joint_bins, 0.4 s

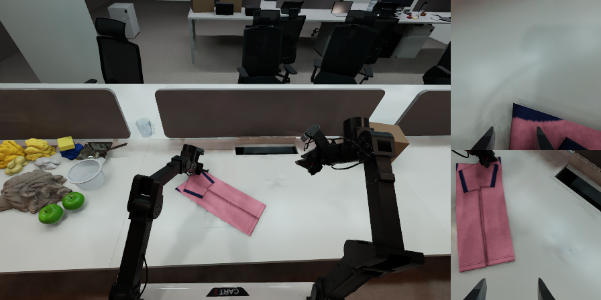R joints -9 93 120 -86 -35 -45, 357 -252 350, 47 50 -73, 72 -69 -1, 38. L joints -15 137 111 -23 -2 6, 589 152 21, 58 -13 -81, -32 -95 -8, 30. Camera -98 27 856, 70 -3 -71, -2 -100 3

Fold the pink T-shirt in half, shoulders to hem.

128 128 128 128 128 128 109 128 125 129 135 127 128 87
